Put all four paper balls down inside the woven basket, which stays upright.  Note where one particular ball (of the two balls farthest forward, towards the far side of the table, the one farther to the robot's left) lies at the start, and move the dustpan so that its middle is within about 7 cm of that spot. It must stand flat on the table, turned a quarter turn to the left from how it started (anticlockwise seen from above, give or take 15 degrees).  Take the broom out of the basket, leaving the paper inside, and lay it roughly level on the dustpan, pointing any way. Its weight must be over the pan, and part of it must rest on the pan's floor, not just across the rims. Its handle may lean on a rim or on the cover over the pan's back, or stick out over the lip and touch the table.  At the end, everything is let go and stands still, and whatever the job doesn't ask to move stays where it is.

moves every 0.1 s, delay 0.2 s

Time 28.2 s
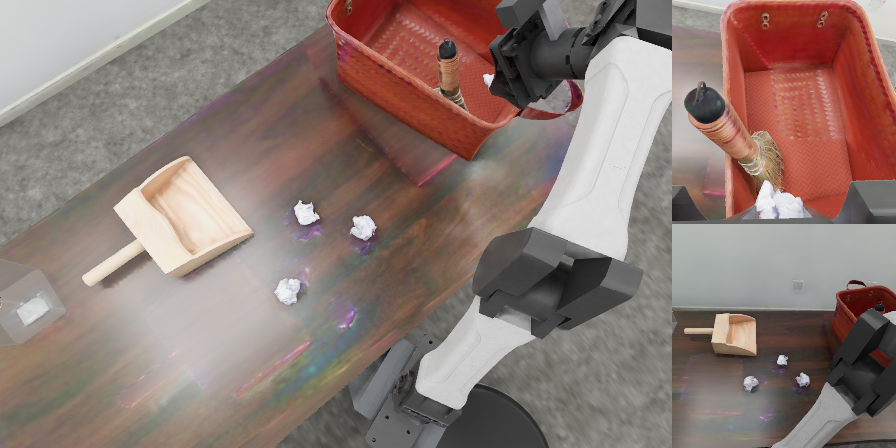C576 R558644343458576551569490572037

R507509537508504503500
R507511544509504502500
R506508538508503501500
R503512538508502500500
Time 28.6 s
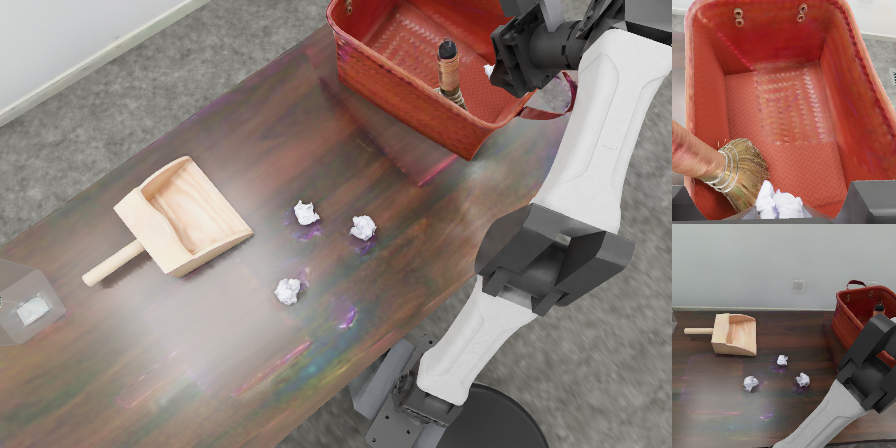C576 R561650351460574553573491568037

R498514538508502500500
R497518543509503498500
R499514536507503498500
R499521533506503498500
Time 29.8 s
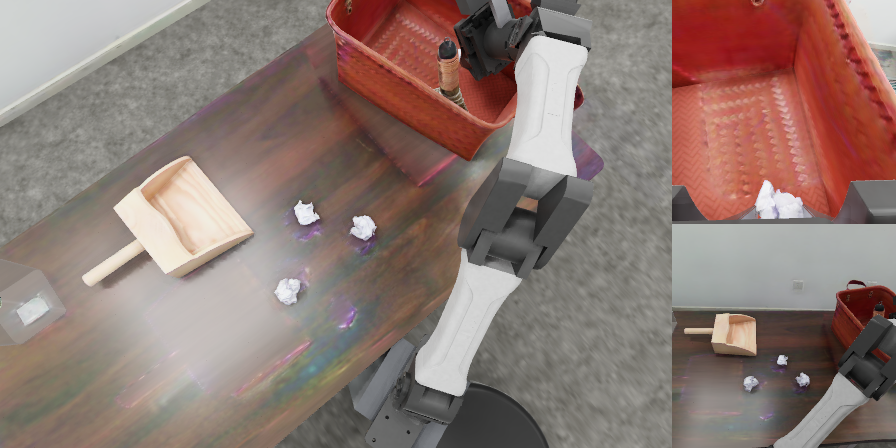C576 R557672373466570562577483561037

R500516514503502499500
R500514510502502499500
R500513509
R498514508
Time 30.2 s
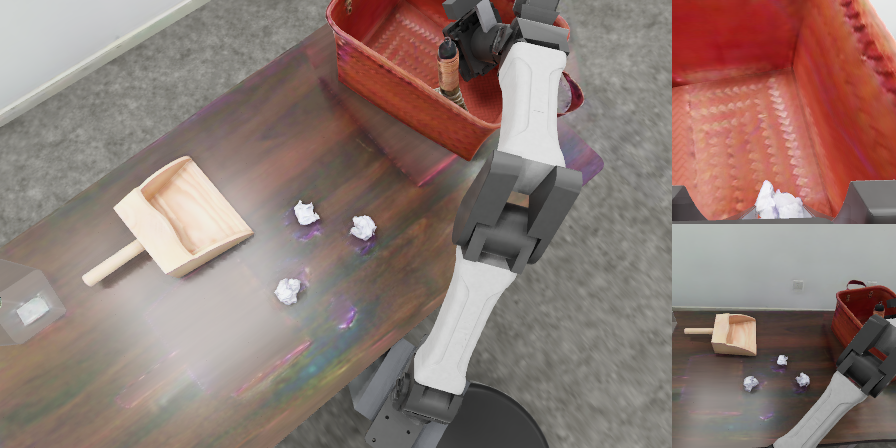C576 R555678377468569564578481560037

R496516508501501499500
R496518506
R496519506
R498516506
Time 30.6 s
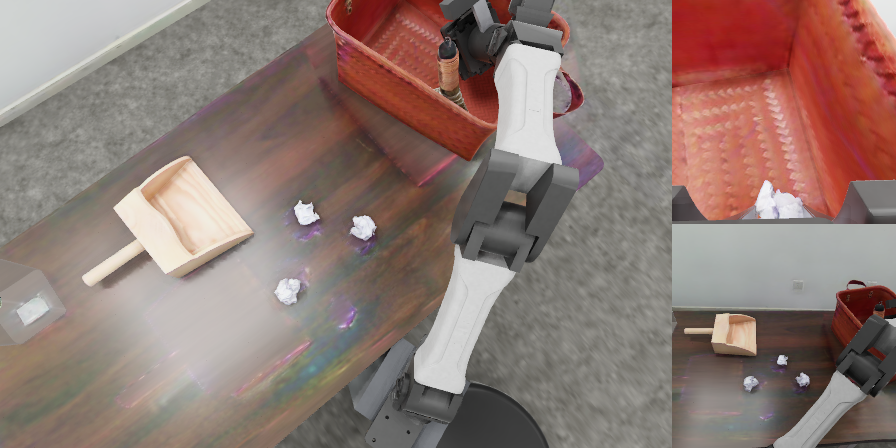C576 R554679379469569566578479558037

R499513505
R500510504
R500508503
R499508503
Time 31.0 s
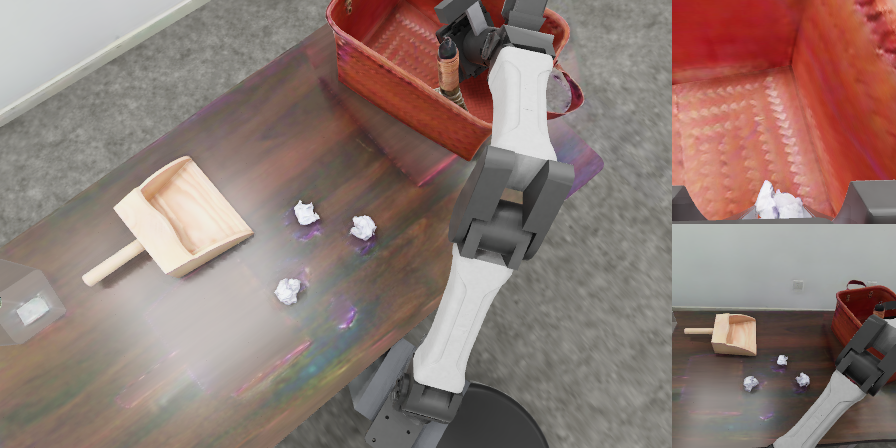C576 R554682379470569566579479558037

R499508503
R499508502
R499507501
R500503500
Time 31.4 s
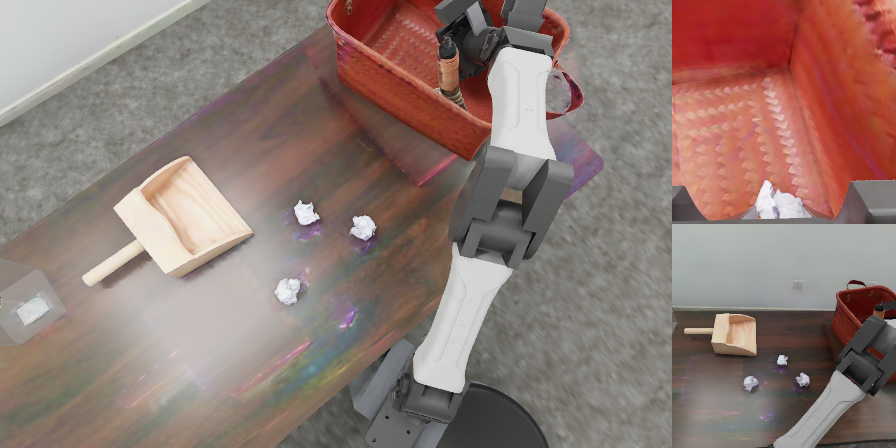C576 R554682380470569566579479558037

hold
R500498501
R500498500
hold
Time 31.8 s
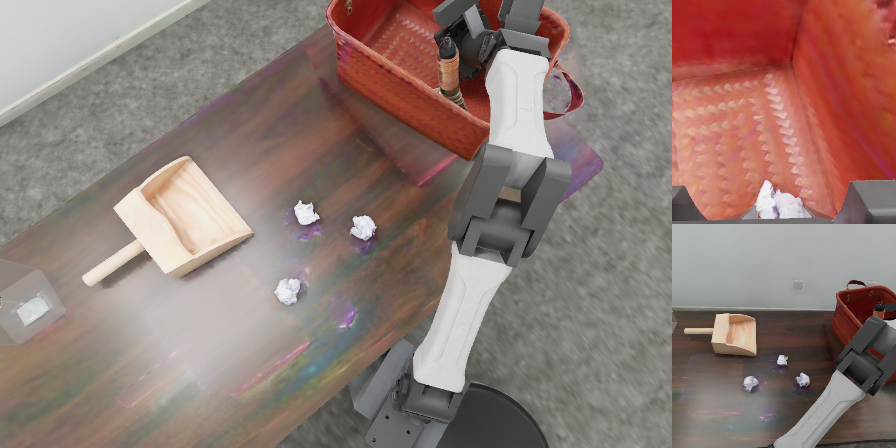C576 R553684380470569566579479558037

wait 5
R500498500
R500498500
R500498500501500500518
R501498500501500500518
R501497500501500500512
R501494502
R501493502
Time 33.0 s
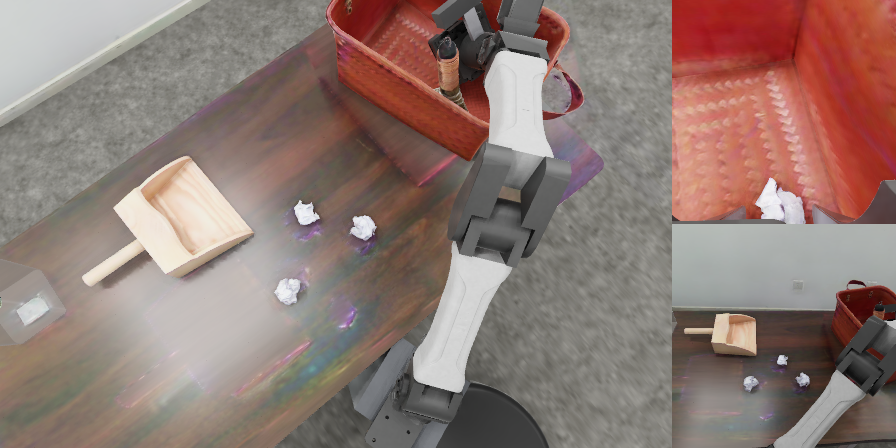C576 R553686380470570565579480558056

R501494502
R501494501
R503484498
R506474494
R512453488
R516432482
R522413475501500501500
R520426479
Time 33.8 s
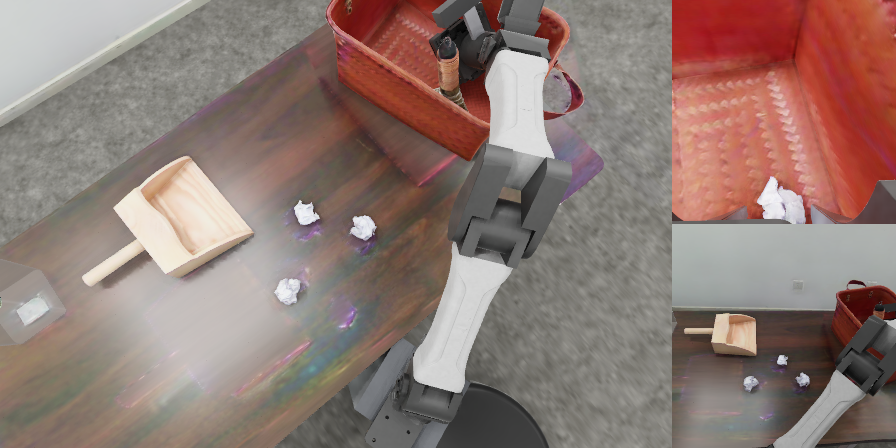C576 R554683379470570565579480558055

R518429471
R510442456496497504500
R506446444493497505500
R501453438493498506500
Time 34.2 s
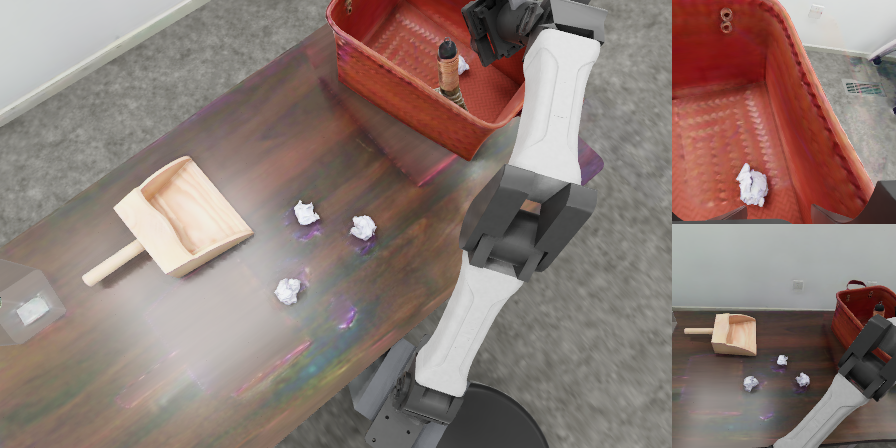C576 R562661376474567569581476554055

R497457439495498505500
R491466441496498505500
R489481455496497505500
R485491458495498505500
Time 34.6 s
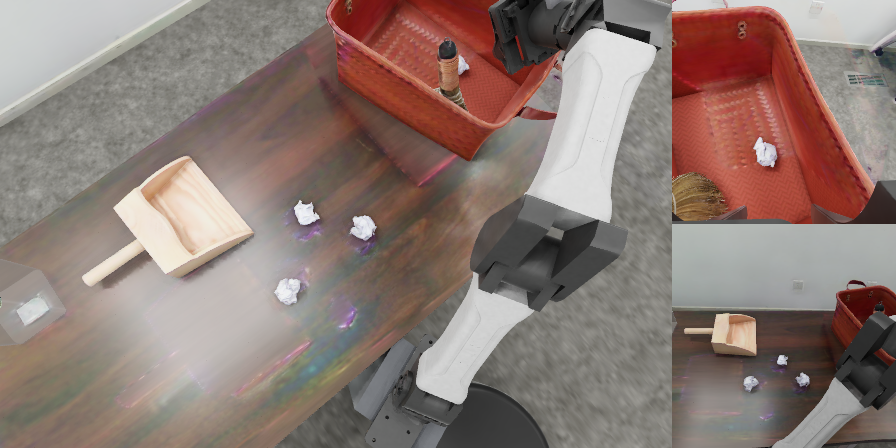C576 R565647361473569567583480553055

R483496457494499505500
R480495451494500505500
R484488462497500503500
R481487464498502502500
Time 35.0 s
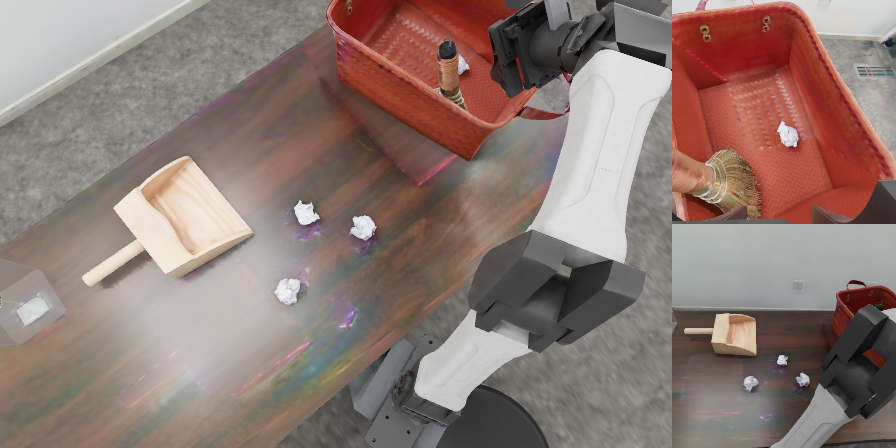C576 R561645348471572564583486554055

R477492463497503502500
R473500458495504502500
R478498470497503501500
R478499475498503500500
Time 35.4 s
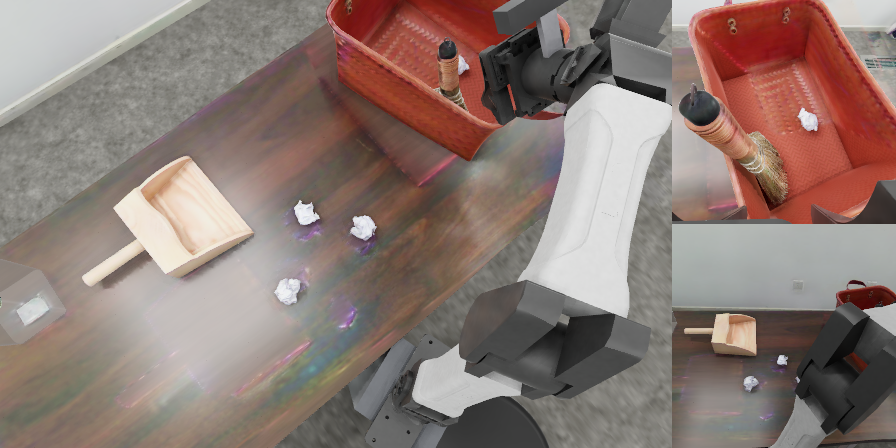C576 R555643336471573562585490552055

R478502475498504499500
R473508469496505500500
R478505476497505500500
R479506479498505499507
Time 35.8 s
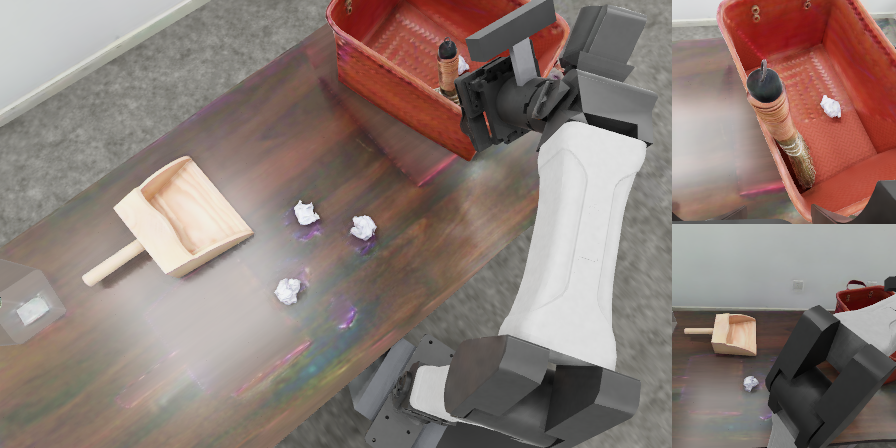C576 R547645326472576559586493550055

R480510479498506499507
R475516474496506499505
R480512479497505499500
R481512482498506499505
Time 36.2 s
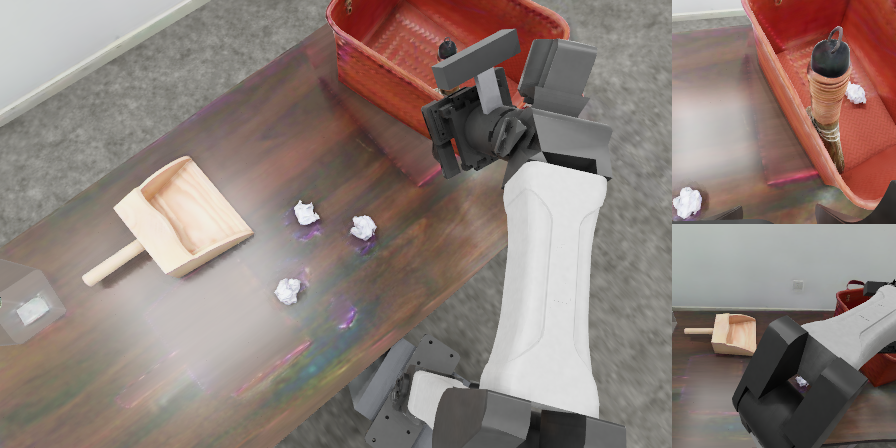C576 R538649318473578556587495548063

R481515482498507499505
R477520478497507499500
R481515482497505500500
R483515484498506500505
